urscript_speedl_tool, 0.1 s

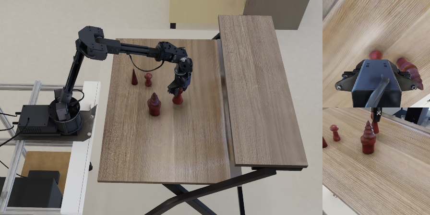R 64 935 763, -1 100 -1, -73 -2 -69, 29. Camera 1016, 1 80 59, 100 -1 0

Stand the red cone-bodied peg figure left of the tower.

speedl(in_tool([-0.192, 0.112, -0.006, -0.05, -0.04, 0.77]), a=5)
rq_move(255)
